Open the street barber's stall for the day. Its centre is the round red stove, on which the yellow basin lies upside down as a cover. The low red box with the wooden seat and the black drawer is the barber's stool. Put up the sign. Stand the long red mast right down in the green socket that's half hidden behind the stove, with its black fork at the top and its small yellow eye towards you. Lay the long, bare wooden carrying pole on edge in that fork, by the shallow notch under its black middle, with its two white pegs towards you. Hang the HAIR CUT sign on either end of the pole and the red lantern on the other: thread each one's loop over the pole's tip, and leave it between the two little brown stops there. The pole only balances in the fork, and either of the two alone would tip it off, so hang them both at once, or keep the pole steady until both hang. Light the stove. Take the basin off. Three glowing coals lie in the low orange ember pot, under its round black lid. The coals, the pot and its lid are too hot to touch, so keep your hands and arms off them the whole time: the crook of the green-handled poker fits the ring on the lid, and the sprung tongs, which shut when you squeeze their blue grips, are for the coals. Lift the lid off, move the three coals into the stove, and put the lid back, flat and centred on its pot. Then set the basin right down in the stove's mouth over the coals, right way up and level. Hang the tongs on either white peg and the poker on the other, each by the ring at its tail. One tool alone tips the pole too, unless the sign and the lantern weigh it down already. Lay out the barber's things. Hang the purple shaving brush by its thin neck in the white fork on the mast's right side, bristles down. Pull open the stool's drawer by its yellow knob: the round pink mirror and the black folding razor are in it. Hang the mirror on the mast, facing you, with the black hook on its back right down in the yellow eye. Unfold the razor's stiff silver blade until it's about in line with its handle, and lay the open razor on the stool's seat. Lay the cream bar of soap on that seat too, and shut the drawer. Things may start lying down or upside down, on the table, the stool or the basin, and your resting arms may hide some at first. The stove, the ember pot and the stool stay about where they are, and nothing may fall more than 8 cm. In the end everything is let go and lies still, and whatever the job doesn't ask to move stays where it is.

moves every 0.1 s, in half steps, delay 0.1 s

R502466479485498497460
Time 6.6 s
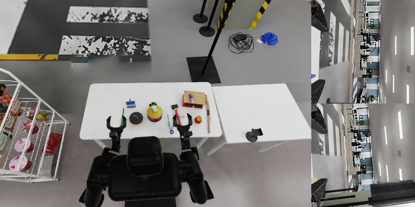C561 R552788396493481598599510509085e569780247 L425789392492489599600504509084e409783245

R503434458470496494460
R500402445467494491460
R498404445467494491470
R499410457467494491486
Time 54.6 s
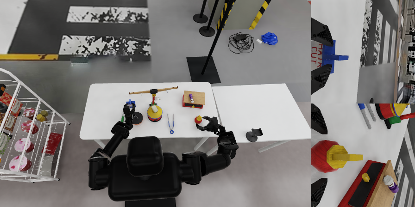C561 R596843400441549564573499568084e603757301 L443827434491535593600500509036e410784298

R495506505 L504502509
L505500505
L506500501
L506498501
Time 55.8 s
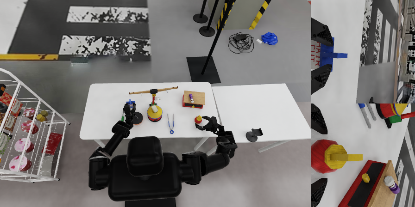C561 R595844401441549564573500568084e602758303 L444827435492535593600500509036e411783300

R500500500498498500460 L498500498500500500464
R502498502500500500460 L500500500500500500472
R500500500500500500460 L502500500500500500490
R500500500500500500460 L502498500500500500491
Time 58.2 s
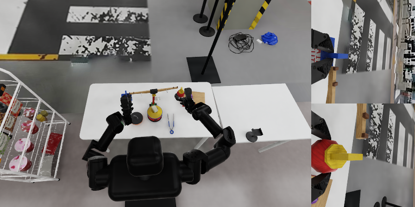C561 R554799446481550584598502521062e602746316 L443776424483534593599503517010e402778303

R493480516
R491484514502504500490
R493482514
R490482512502504502490
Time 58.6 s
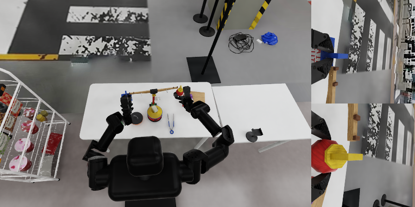C561 R552797448483550585598502519062e601747318 L443776424483534593599503517010e402779303

R496486511
R497490507
R501490506
R501490504
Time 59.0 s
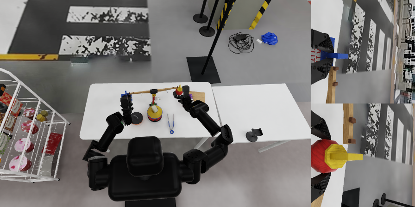C561 R551796449484550585598502518062e600747319 L443776424484534593599503517010e403779303

R501490504
R501492504
R498494502
R498496502
R498496502
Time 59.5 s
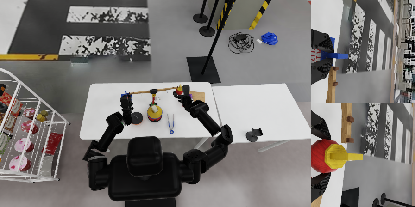C561 R552795449484549586598502517062e600747319 L443776424484534593599503517010e403779303

hold
hold
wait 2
R489500498 L513500501
R479498496 L524502505502500500491
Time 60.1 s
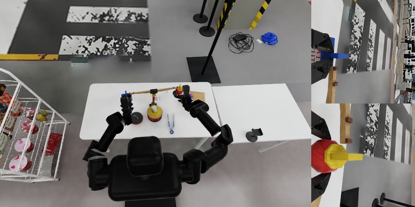C561 R551795449484549586599502517062e600747319 L443776424483534593599503517010e403779303

R468498495 L530504506
R468498495 L530502506
R468500495 L530498506
R470500494 L528498506
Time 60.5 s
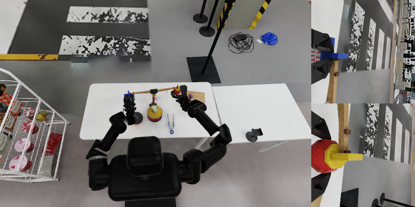C561 R546794449484549586599502517062e598748320 L449777425484533593599502516010e407780305

R480502494 L517498504
R485504495 L513502505
R487508497 L511502506e496492511
R485508495 L513504503e492492512
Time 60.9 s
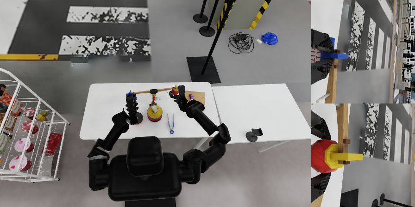C561 R542794448484549586599503517062e597749321 L453777425484533593599502516010e409780306

R491512496 L505506503
R496516499 L498512502
R498522498 L496514501
R500522498 L496518501
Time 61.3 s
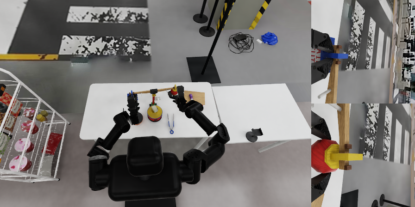C561 R541795448484548586599502517062e596750321 L454778426484533593599502516010e409779307

R499516496 L498514500
R499510496 L498508500
R500506498 L498502500
R500506498
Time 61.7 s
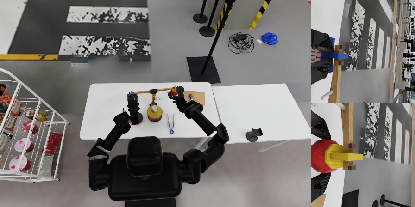C561 R541797448484549586599502517062e596750321 L454780426484533593599502516010e409779307

R500506498
R500504498
hold
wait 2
R500502500502500498522 L498500500502500500522
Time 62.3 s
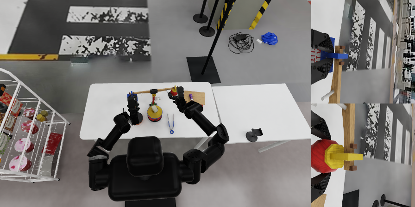C561 R541798448484549586599502517062e596750321 L454780426484533593599502516010e409779307

R500502500502500498522 L498500500502500500522
R500502498500500500520 L502504498500500500519
R500502498500500500512 L503504497498502500509
R502502498500500500505
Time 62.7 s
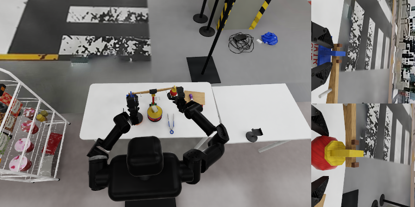C561 R541798448484548586598502517082e596750321 L454780426484533593599502516029e408779306

hold
hold
hold
hold
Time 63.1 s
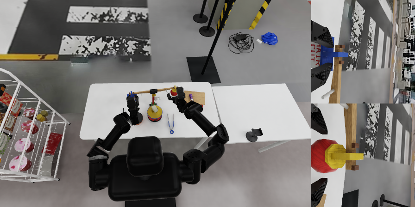C561 R541798448484548586598502517083e596750321 L454780426484533593599502516030e408779306

R505484474 L503492475
R509470449 L508484451
R508474459 L510488459
R494480454498494500500 L511486455
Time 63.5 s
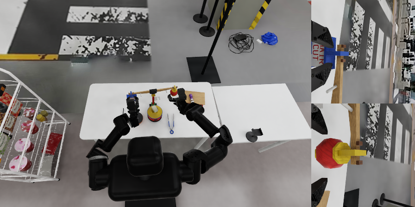C561 R542795442484548586599502517083e600748317 L455778420484532593599502516030e407780304

R489480439496492499500 L510482441
R491478439497494497500 L513480438
R468498448495486497500 L509488465
R449516452491480496500 L503498487e514510487
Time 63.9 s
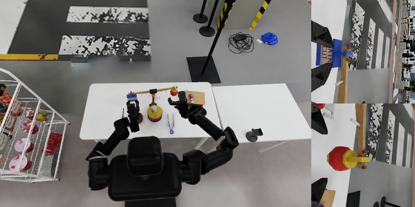C561 R540791431481551584598501522083e606744312 L456774410484532593599502516030e407782300

R445524455489480494500 Le516510488
R442522459489478494500 L503502497
R438522460491478496500
R440522460491478496500
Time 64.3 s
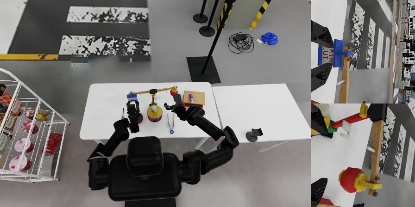C561 R529797421470558576593499537083e605744313 L456774409484533593599503516030e409783298

R440524458489478494500
R440520460490478494500
R443518463491480496500e483516514
R464512475493486497500e486514509
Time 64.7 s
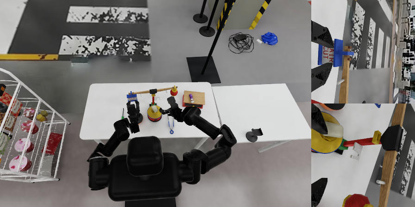C561 R519801413463564567587499549083e603745315 L457774409484533593599502516030e409783298

R471508482496490499500
R474510483495490497500 Le511506494
R469510480496490499500 Le511506494
R474506485498492498500
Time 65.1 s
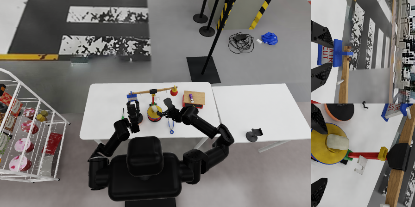C561 R513804409459568561583499556083e601747317 L457774409484532593599503516030e410783298

R481508488498492498500
R481504490498492498500
R486504493
R486504493498496498500
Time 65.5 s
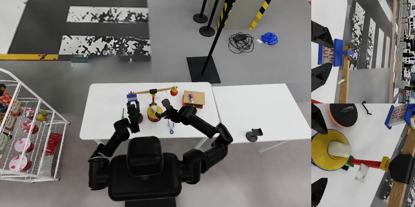C561 R509805407457569558580500560083e600747319 L457774409484533593599502516030e410784298

R488506490496494499500
R488502492
R493500497
R496500499
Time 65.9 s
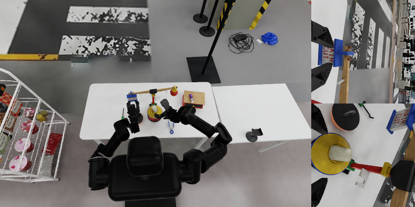C561 R507806405456570556579500562083e599748320 L457774409484533593599502516030e410784298

hold
hold
R485518514500508500476
R474532524500514500476
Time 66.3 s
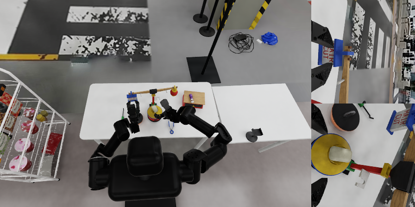C561 R507806406457570557579500561082e598748320 L457774409484533593599502516030e410784298

R469538519498514500479
R479534517498514500487
R483524514498510500500
R488522511
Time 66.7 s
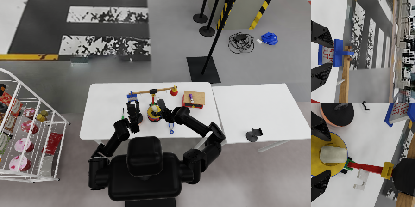C561 R502812410462570561585500553060e591754323 L457774409484533593599502516030e410784298

R490516510
R494514510
R494510510
R494510511500502500500
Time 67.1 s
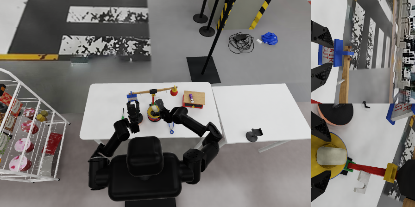C561 R500815412463571560585500552060e588756325 L457774409484533593599502516030e410784298

R492510510
R494510510
R497504507
hold
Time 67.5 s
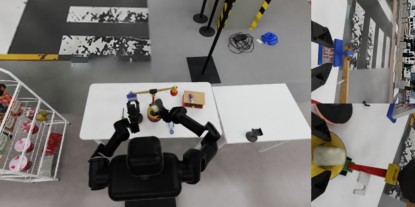C561 R499817414464571561586500551060e587757325 L457774409484533593599502516030e410784298

hold
hold
hold
R500500500500500500460
R500500500500500500460
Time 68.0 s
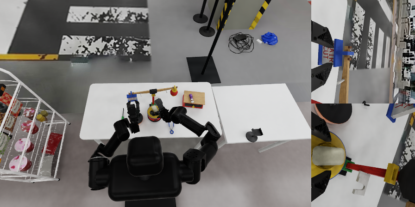C561 R499817414464571561586500551057e586757326 L457774409484533593599502516030e410784298

R500500500500500500460
R500500500500500500463
R500500500500500500463
R500500500500500500463
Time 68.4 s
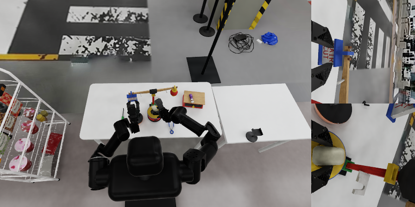C561 R499817414464571561586500551038e587756326 L457774409484533593599502516030e410784298

R522470508498506500490
R544440515498512500490
R566448531500516500490
R570476532500516500490
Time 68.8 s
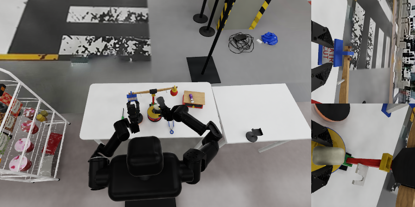C561 R504811415467572561588501547038e589754326 L457774409484533593599502516030e410784298

R575498527498516498490
R549500518498512498490
R549500518498512498490
R560500520498514500490
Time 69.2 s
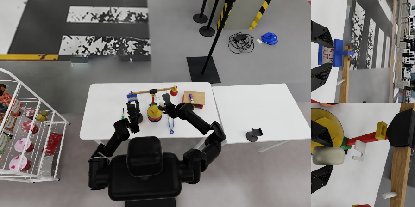C561 R516810420473573563592502538038e592752324 L457774409484533593599502516030e410784298

R578498528498518498490
R551500518498512500490
R549500518500512500490
R562498521500514500490
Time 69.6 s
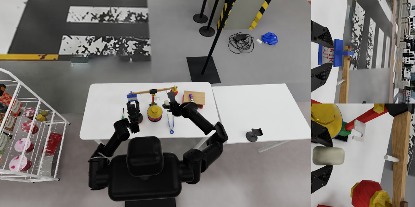C561 R526810424478574564595502530038e594750323 L457774409484533593599502516030e410784298

R577500526498518498490
R551500518498512498490e503504495
R549498518500512500490e501504494
R558500520500514500490
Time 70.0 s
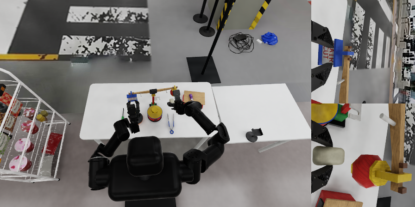C561 R538810428485575565598502521038e596749322 L457774409484533593599502516030e410784298

R575502525500518498490
R550498516500512500490
R551498518500512500490
R562502521500516500490
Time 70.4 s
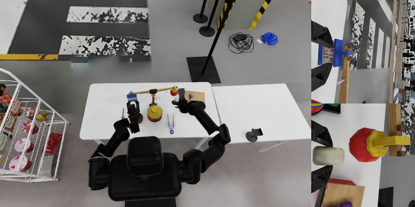C561 R549810431491575565599502511038e597749321 L457774409484533593599502516030e410784298

R577502526500518500490
R549498518502512500490
R549500520502512500490
R560506522502514500490
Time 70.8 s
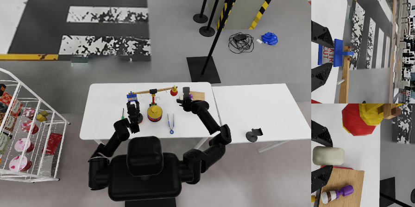C561 R559811435497575566600502503038e597748321 L457774409484533593599502516030e410784298

R575508527502518498490
R547502517500512500490
R547500517502512500490
R558504522502514500490
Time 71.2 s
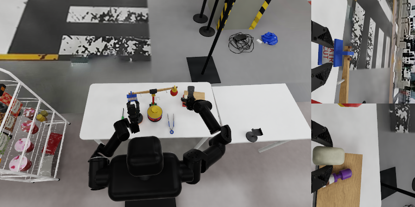C561 R571813439504575566600501493038e597748321 L457774409484533593599502516030e410784298

R573508527502518500490
R545502517502512500490
R545502517502510500490
R558504522504514499490
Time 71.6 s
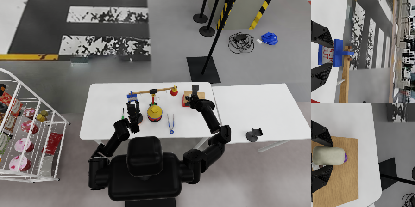C561 R581814443510574566599501484038e596748323 L457774409484533593599502516030e410784298

R575506527503518497490e484508512
R544506515502510500490
R542506514502512502490
R559510518502516500490
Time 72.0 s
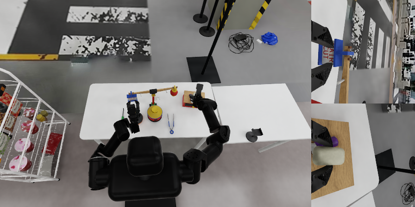C561 R592815447517572567597500475038e594749325 L457774409484533593599502516030e410784298

R568508522502516500490
R547502517502510500490
R535512511502508500490
R527520511502508500490
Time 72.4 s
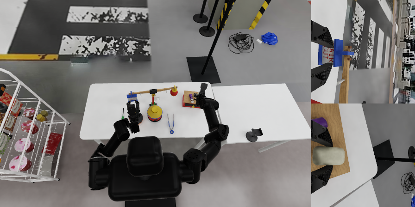C561 R603817451523571566594501467038e591748328 L457774409484533593599502516030e410784298

R528522508500508498490
R522516508
R520510508500504500490
R515506505
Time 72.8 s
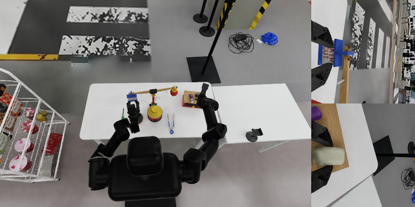C561 R607821452526571565593500463038e588748330 L457774409484533593599502516030e410784298

R507508503
R502512502
R500514500
R500514500
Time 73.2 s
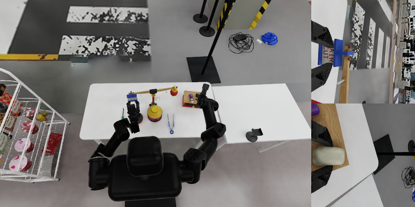C561 R609823452526571565593500463038e586748331 L457774409484533593599502516030e410784298

R502514500
R502508498
hold
hold
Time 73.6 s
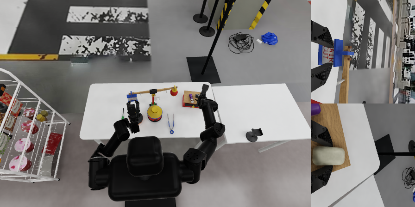C561 R608825452526571565593500463038e585749332 L457774409484533593599502516030e410784298

hold
hold
hold
hold
